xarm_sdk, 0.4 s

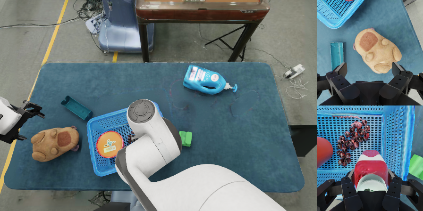R 399 26 141, 0 0 -100, 35 -94 0, 55. L 398 450 260, 0 0 -100, -89 45 0, 85. Camera 253 -31 859, 38 3 -92, 5 -100 -2
right.set_servo_cartesian([398.9, 26.2, 141.3, -179.8, 0.1, 20.4])
right.set_gripper_position(548)
left.set_servo_cartesian([398.1, 449.8, 260.4, -179.9, -0.1, -116.7])
left.set_gripper_position(849)

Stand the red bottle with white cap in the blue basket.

right.set_servo_cartesian([399.6, 23.3, 143.5, -180.0, -0.1, 20.4])
right.set_gripper_position(154)
left.set_servo_cartesian([398.0, 449.9, 260.4, -180.0, -0.1, -116.6])
left.set_gripper_position(850)
